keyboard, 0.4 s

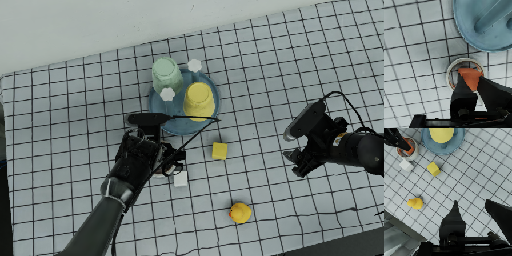R 207 666 160, -29 92 26, 69 1 73, 58. L -102 746 155, 2 98 19, 100 -2 0, 27. Camera 778, -3 96 28, 100 3 0

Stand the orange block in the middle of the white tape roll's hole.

R> x1 L> f1 s1 x5
